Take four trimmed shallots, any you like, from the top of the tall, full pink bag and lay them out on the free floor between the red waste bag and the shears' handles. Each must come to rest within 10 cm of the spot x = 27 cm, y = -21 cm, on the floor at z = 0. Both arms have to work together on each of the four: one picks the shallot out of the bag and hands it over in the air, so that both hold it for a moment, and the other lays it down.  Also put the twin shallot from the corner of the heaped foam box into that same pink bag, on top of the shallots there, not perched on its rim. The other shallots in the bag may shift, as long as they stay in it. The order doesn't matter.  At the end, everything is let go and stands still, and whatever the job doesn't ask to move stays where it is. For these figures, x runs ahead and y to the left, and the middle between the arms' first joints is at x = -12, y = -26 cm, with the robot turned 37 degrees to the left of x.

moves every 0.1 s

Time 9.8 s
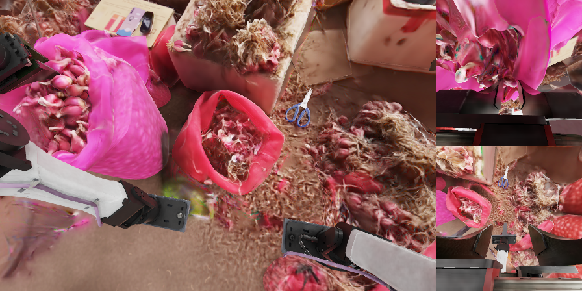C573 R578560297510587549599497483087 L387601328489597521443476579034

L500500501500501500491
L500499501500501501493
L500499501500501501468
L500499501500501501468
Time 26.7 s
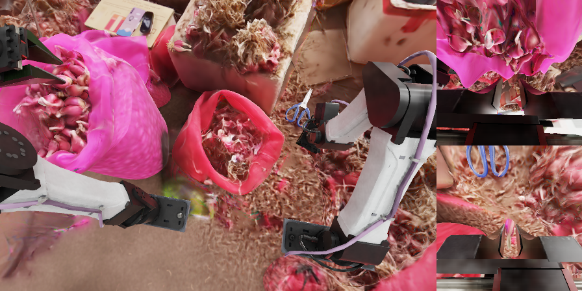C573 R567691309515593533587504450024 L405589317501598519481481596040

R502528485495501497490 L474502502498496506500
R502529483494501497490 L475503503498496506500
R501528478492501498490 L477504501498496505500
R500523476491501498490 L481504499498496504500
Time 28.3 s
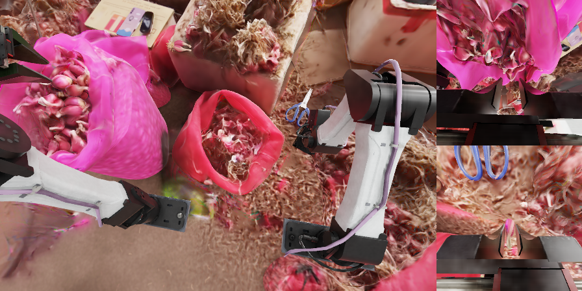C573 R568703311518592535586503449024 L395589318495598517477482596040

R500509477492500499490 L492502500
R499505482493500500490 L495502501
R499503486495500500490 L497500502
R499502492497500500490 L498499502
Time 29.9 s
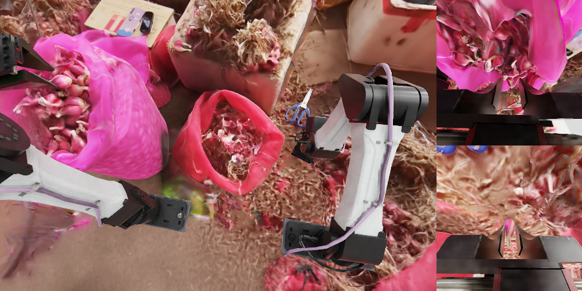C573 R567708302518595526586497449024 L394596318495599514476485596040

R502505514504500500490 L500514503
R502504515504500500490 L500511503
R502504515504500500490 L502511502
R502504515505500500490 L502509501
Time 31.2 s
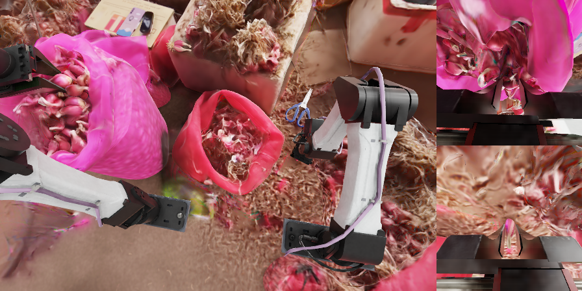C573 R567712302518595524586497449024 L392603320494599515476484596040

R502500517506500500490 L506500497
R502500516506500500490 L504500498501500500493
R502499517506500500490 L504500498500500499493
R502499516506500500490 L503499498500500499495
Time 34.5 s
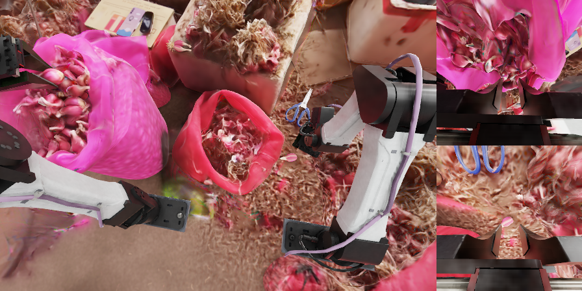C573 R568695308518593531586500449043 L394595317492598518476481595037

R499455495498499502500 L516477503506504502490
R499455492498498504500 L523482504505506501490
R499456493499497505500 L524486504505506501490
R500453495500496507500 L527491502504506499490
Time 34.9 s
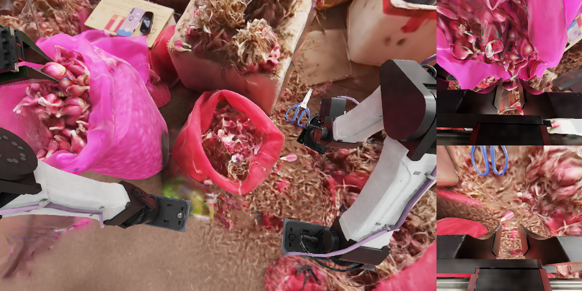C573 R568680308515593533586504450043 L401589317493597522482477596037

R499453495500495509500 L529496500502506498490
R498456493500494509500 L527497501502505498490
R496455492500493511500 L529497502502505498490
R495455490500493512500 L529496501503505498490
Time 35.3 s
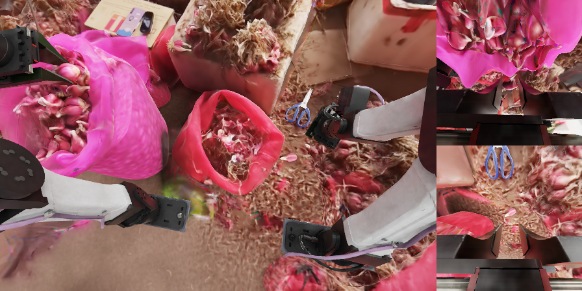C573 R569667309506593536587513453043 L411588315497598522487478597037

R494457490500493512500 L528496502503505499490
R494455492501492512500 L529496501503505498490
R493452495501491513500 L530497502502505497490
R494453498502492513500 L528498502502505497490
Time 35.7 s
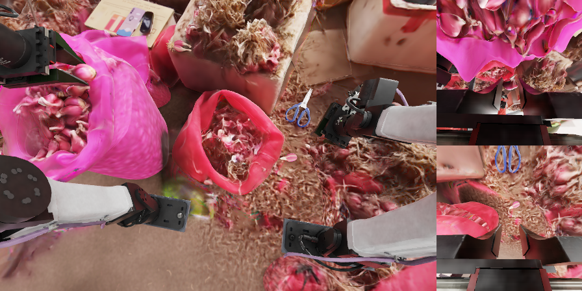C573 R568655306494593536587523457043 L421588314500597522493478597037

R492449501504492513500 L529498502501505496490
R488448499504491514500 L531498501501505495490
R486451497504492513500 L529498501501505495490
R482450498504492513500 L530498500500505494490
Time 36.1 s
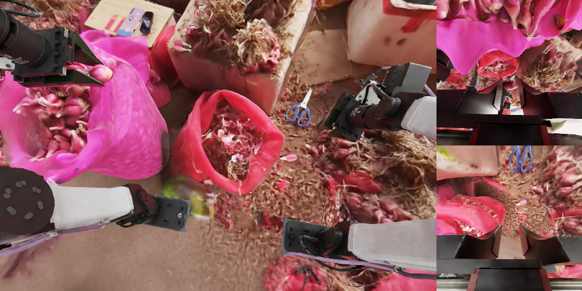C573 R566642307481590539586534462043 L430588313506598521499479598037

R478450497505492514500 L531498500500506494490
R478452498505492514500 L530498500500505494490
R476451498505492514500 L531498500500505493490
R474450498506492514500 L532498500500505493490
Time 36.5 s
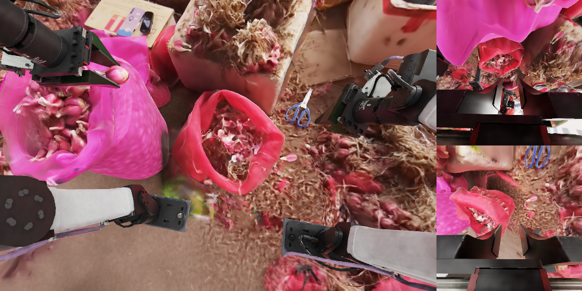C573 R561631307468586539583546468043 L440588312513597519504480598037

R474451498506493514500 L531498500499505493490
R471449498506493514500 L533498499499506493490
R470447498506493515500 L533498499499506492490
R470449498506493514500 L531499499499505492490
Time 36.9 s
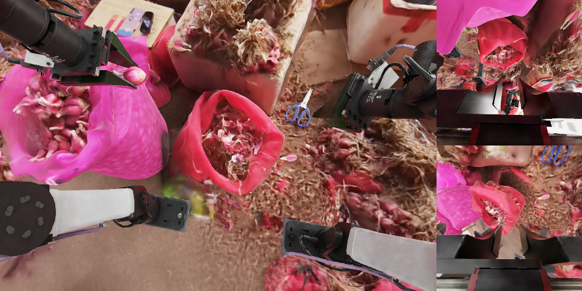C573 R555620307456580541578556474043 L450588311520597516510482598037

R467449497506493515522 L534500499499505491490
R464449496506493516522 L537501499498506490490
R469456496505494514514 L532501500499505491490
R466458497505495514500 L535503501499505489490
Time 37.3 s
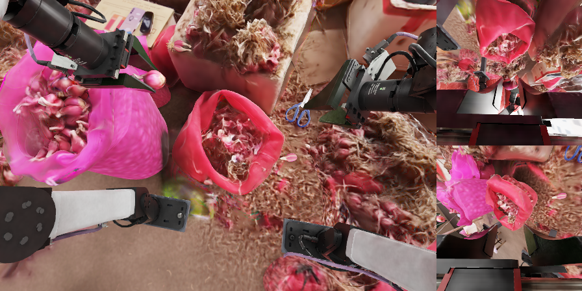C573 R547610306445573540573566481065 L460589308528595510516485598037

R464460497505495514500 L538507501499505487490
R458462497506495514500 L545509502499507484490
R457463497507495514500 L548509506501507482490
R457466497506496514500 L549508509502507480490
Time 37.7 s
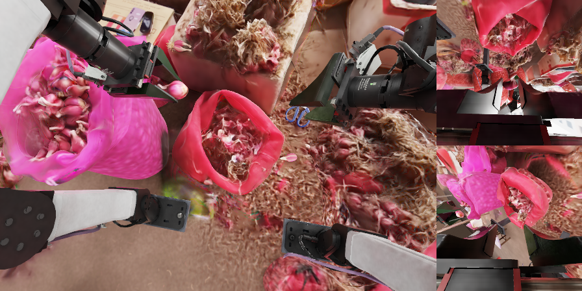C573 R536603305435566538566574486065 L472593304540591501521489597037

R458471498506497514500 L550509510502506480490
R459474498506497513500 L551509510501507479490
R459473499507497513500 L552510511501507479490
R460471501508497513500 L550513512500507478490
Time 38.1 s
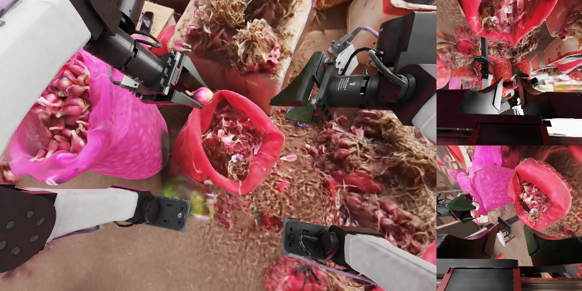C573 R523599304428559536559580489065 L486596302555583495527487595037

R460470502509497513500 L548516511499507478490
R462473503508497513500 L543519511499507477490
R464475503508498512500 L539520511500507477490
R468480505508498510500 L532517511501506478490
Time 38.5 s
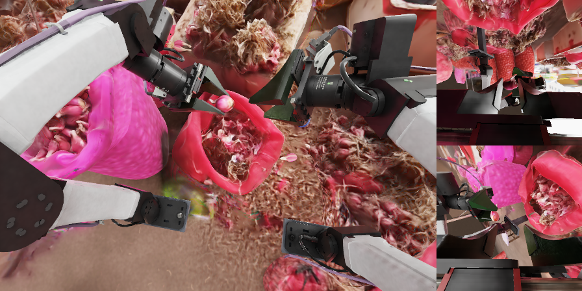C573 R513596303422552535553585491065 L496602301566574488531488594037

R472484507508499509500 L527514511502506480490
R477489510508500507500 L520506512504504485490
R481494512507501505500 L515502511505503488490
R487497512506501503500 L511499509505503491490
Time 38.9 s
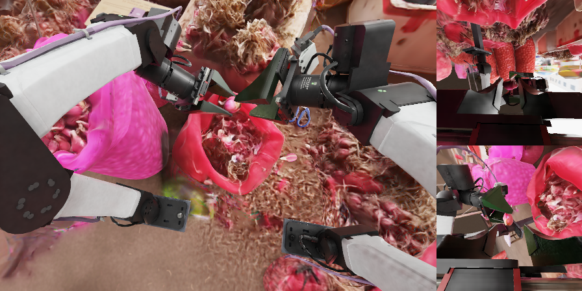C573 R505595304418546535547588495065 L501605302574565486531485594037

R489501512504501502500 L509500508504503493490
R491502510504501501500 L508500507503503494490
R491503509504501501500 L508501507503502495490
R492502508504501501500 L506501506502502496490
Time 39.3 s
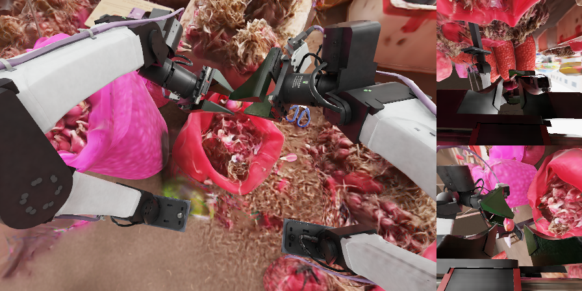C573 R503596306418545535547588495065 L502606303576563485532483593037

R493502508504501501500 L504500505502501497490
R492502508504501501500 L502499503
R493502507504501500500 L501498503
R494500506504501500500 L501499501
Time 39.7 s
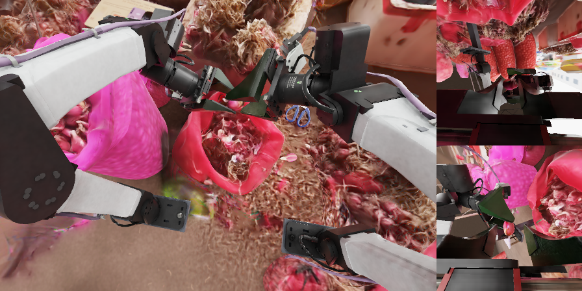C573 R501598307418545535547588496065 L503606303578561486532481593037

R497498505504501501500
R498497505503501501500
R498498504503501501500
R498498504503501501500
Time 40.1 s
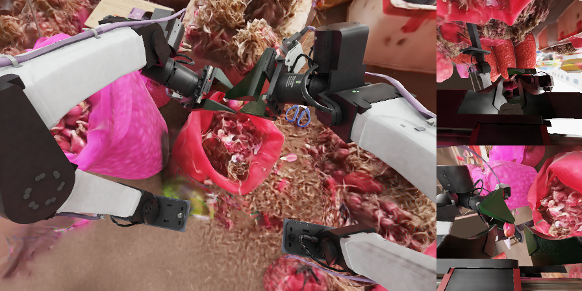C573 R501598308418545536547588496065 L503606304578561486533480592037

R498498503
R499498502
R499499501
hold
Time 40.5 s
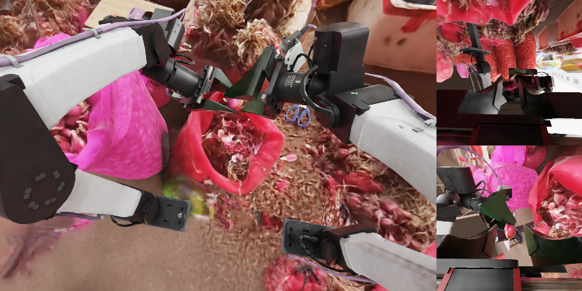C573 R500597308418543538546589498065 L503606303578561486533480592037

hold
hold
hold
R500500499500500500460
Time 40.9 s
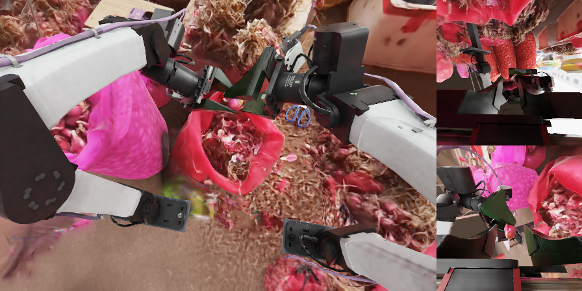C573 R500597308418543538546589498057 L503606303578561486533480592037

R500500499500500500460
R500500499500500500460
R500499500500500500472
R500499500500500500472
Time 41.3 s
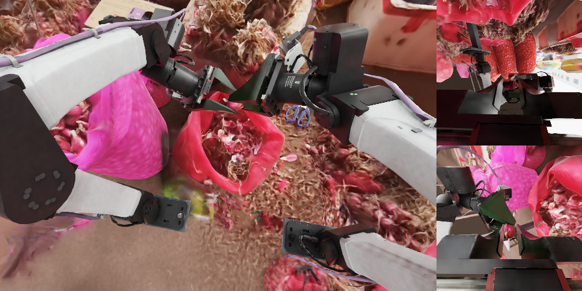C573 R500598308418543538546589498029 L503606304578561486533480592037

R500499500500500500472
hold
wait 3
L499500501500500500516
L499499501500500500516
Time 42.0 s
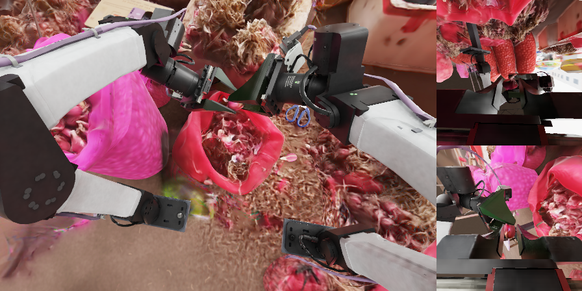C573 R500598308418543538546589498029 L503605304578561486532480592045

L499500500500500500513
L499502499
L499503498
L499502498
R507496496 L496499499500499503500
R513493493 L493495499500498506500
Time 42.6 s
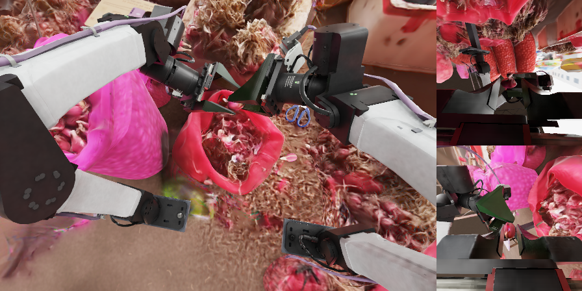C573 R500598308418544538546589497029 L503605304578562486532480592052

R524490490500500499490 L489490500501496509500
R532487487500499498490 L485485501502495512500
R538490488500499497490 L480480501503494514479
R540493490499498495490 L475477501504493516479
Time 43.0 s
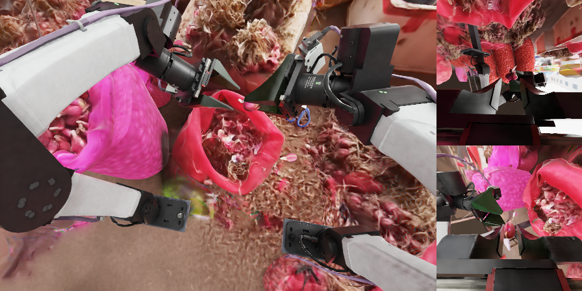C573 R509597307421546540548587494029 L502603305573567488532481593045

R541496495499498493490 L469480501503492517487
R541498497500498492490 L466483499503492517500
R541503497499498492490 L464487498502492517500
R541509497496498492490 L462489497502492517500
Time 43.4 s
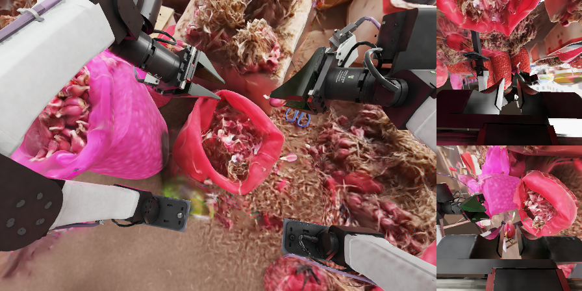C573 R523596309427553544555583492029 L494597307565576496527482594031

R541511498495498492490 L462488497503493517500
R541511498495499492490 L461488496503493516500
R542511498495499491490 L462488496504494516500
R543512499495500491490 L461488495504494516500
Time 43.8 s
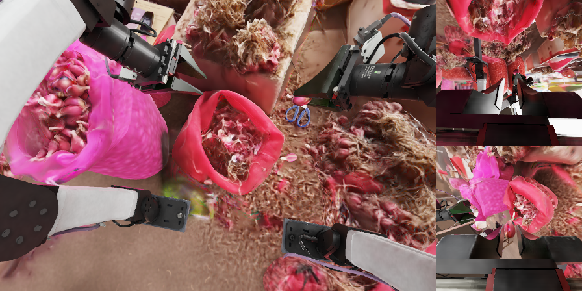C573 R538600311434561544563577487029 L483593309554584503520483596031

R541517499495500490490 L461488495504495517500
R539521498494501489490 L461488495504495517500
R534527497494501489490 L461488494504495517500
R533531499494502488490 L460489494504495517500
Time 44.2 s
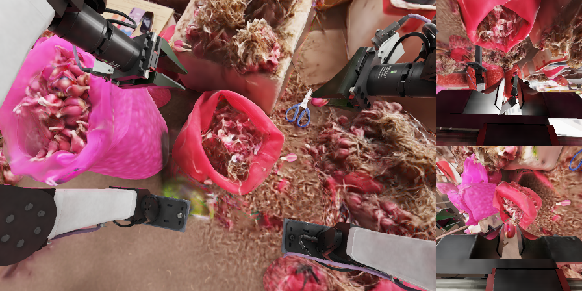C573 R550606313443569544570569483029 L473590310542590509515483597031

R532535500494503488490 L460490493504495516500
R532538500494503487490 L460491494504495515500
R532541501495504487490 L460493494504496514500
R532544502495504486490 L460493495504496514500
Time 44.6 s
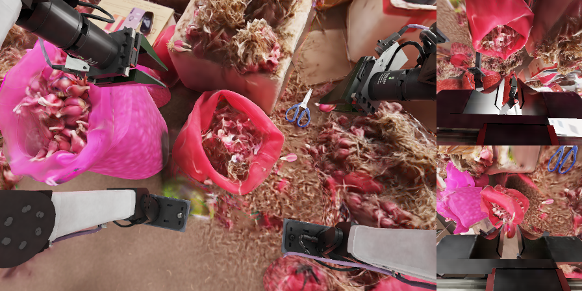C573 R557615314452577542576560477029 L464589311534593513511482598031

R532546501495505486490 L460494495504496514500
R533546502495505486490 L460495495504495513500
R534546502496505486490 L460496495504495513500
R534545502496505485490 L460496495504495512500
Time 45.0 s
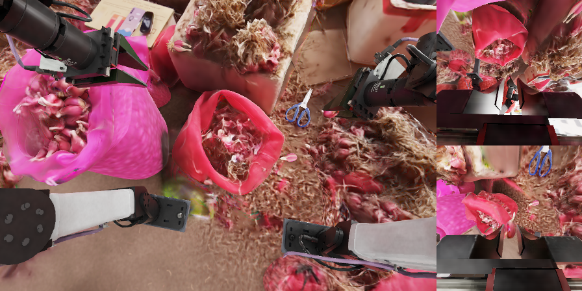C573 R566629315466585540582548469029 L452588312524595517504481598031

R530547501496505485490 L460495496505496512500
R527548501496505485490 L460495496505496513500
R521550500496505486490 L461494497505496513500
R515551499496505486490 L461494498505496513500
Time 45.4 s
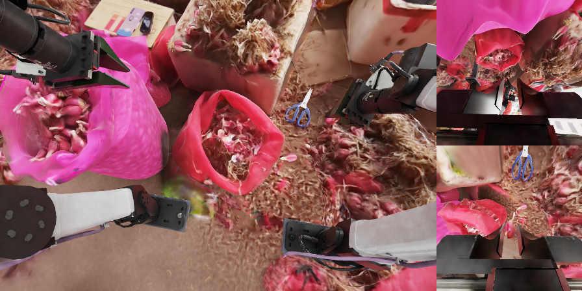C573 R572640316478590539586536464029 L443589311518596519499480598031

R511551499496506486490 L460494500505495513500
R507551501496506486490 L460495501505495513500
R507550502497507486490 L460497502505495512500
R508550502497508485490 L459498504505496512500
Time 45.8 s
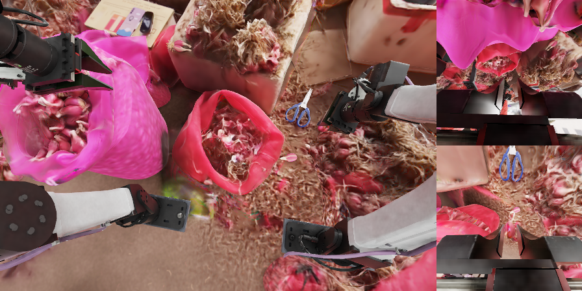C573 R572657315492593535589523460029 L433589311510597521492480598031

R509550500497508485490 L458500505504496511500
R510550500497508485490 L458501506503496511500
R510550500497508485490 L458504507502496510500
R510549499498508486490 L458506507501496510500
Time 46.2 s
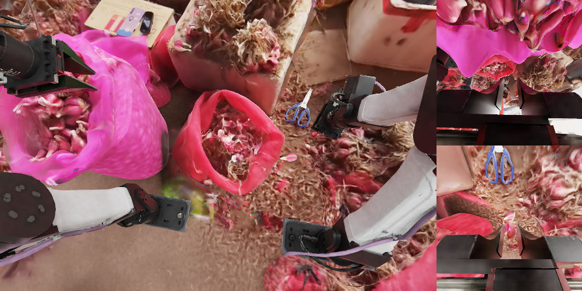C573 R572673315505595531589510455029 L423589311505597523486478597031

R509548499498507488490 L458506507501496510500
R509547500499507489490 L457505507501496510500
R509546501500505492490 L457504507501496510500
R509542506502504494490 L459504506501496510500
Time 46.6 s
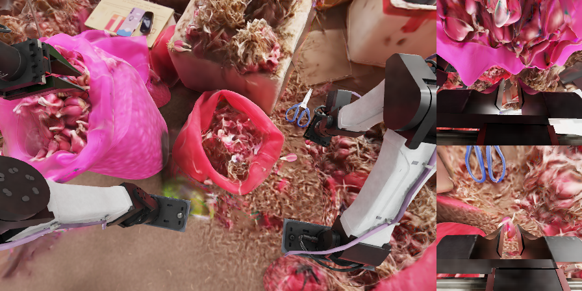C573 R572688313514595527587501451029 L414592312501597522481478596031

R509530508503503495490 L466503505501498509500
R508525508503502496490 L471502504500499509500
R507522506502502497490 L474501504500499509500
R506523504501502497490 L475501503500499508500
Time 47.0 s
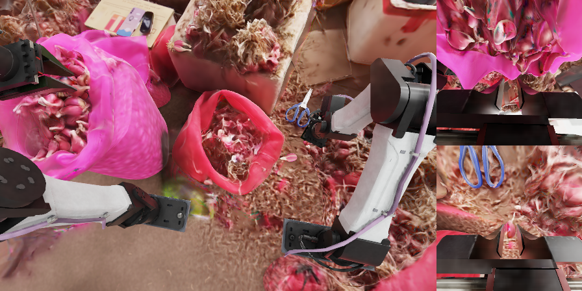C573 R573695315516594530587501451029 L409593313499597522479478595031

R505522500 L476501502500499508500
R504518498 L478501502500499508500
R504515498 L480500502500499508500
R504514499 L480500502500499508500
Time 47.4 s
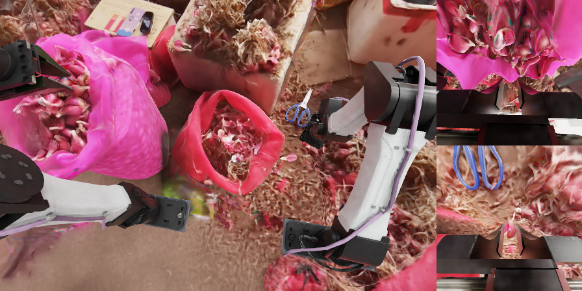C573 R574699315516594530587501450029 L407593313498598522478478595031

R504515498 L479500502500499507500
R503516497 L479501502500499507500
R503516495 L479501501500499507500
R503514495 L482501501500500507500
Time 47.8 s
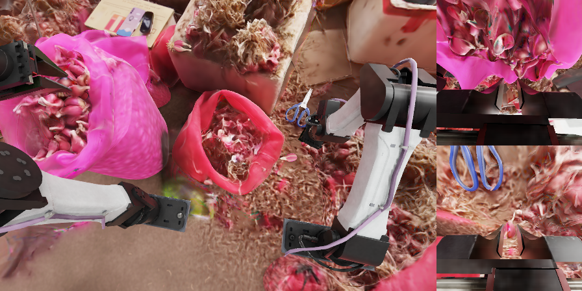C573 R574702316516594530587501450029 L405593313497598522477478595031

R503511496 L483500501500500507500
R503508496 L484500501500500507500
R503507496 L485500501500500507500
R503507496 L485500501500500507500
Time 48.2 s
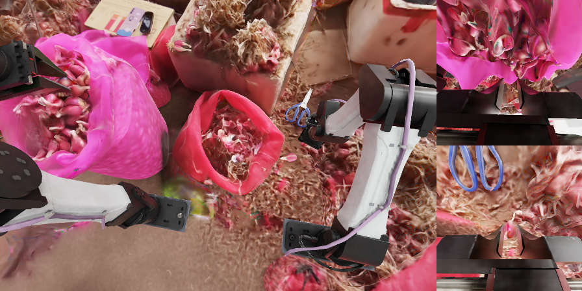C573 R574703316516594530587501450029 L404593313497597522477478595031

R503507495 L485500501500500507500
R503506495 L487499501500500506500
R502504496 L491499501500501504500
R501502499 L495500500
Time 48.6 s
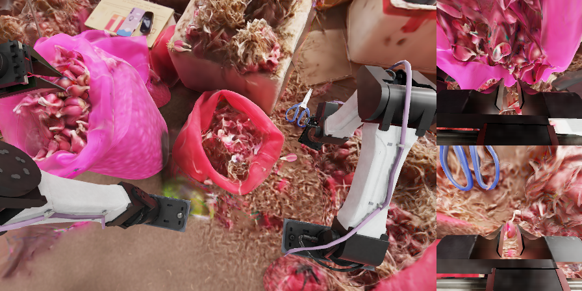C573 R574704315518594529586499449029 L400593314492597522478477595031

hold
hold
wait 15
R500502499 L501506501
R500504499 L501512502
